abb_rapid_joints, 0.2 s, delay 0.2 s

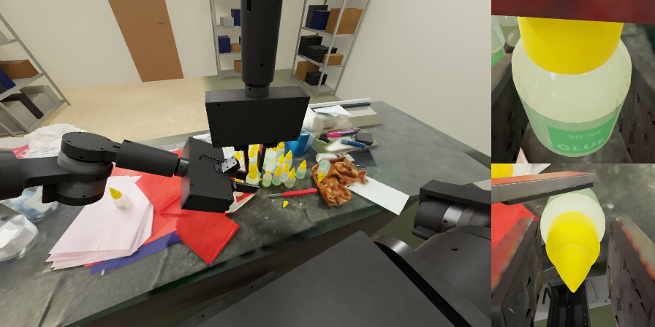R joints 58 94 119 65 -12 84 44, 369 -155 195, 0 0 -100, -28 -96 0, 21. L joints -47 100 48 -88 -52 -39 -74, 368 -150 138, -16 -82 -55, -98 19 0, 30. Torso joints 501. Base. Head -25 45. Camera 142 -32 460, 64 -30 -71, -42 -91 0
T_ROB_R: MoveAbsJ [57.8,94.0,119.1,65.4,-11.7,84.4,44.4], vmax, fine, tool0;
T_ROB_R: g_MoveTo 21.2;
T_ROB_L: MoveAbsJ [-47.0,99.5,48.3,-88.4,-51.9,-38.9,-74.4], vmax, fine, tool0;
T_ROB_L: g_MoveTo 29.8;
Set_torso [500.7];
Set_base [0.0,0.0,0.0];
Set_head [-25.0,44.9];

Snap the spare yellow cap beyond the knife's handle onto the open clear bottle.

T_ROB_R: MoveAbsJ [60.0,91.7,119.6,62.7,-12.7,90.2,42.9], vmax, fine, tool0;
T_ROB_R: g_MoveTo 20.2;
T_ROB_L: MoveAbsJ [-47.1,99.2,48.3,-88.7,-51.8,-38.9,-74.2], vmax, fine, tool0;
T_ROB_L: g_MoveTo 25.1;
Set_head [-24.9,44.8];
